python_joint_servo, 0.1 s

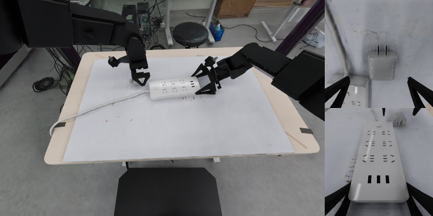R joints -56 29 65 -51 -12 73 -19, 590 -116 21, -12 84 -54, 99 14 0, 84. L joints 85 -21 -117 66 -98 30 58, 624 121 46, -2 -1 -100, 98 22 -2, 99. Torso joints 120. Base. Camera 217 27 469, 50 0 -87, 0 -100 0
right.servo_j([-0.979, 0.507, 1.140, -0.896, -0.218, 1.272, -0.335])
right.gripper.move(0.084)
left.servo_j([1.491, -0.366, -2.036, 1.149, -1.708, 0.519, 1.018])
left.gripper.move(0.099)
torso.move(0.120)
base.move(0.000, 0.000, 0.000)

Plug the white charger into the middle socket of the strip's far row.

right.gripper.move(0.065)
left.servo_j([1.480, -0.368, -2.029, 1.136, -1.725, 0.519, 1.011])
left.gripper.move(0.100)
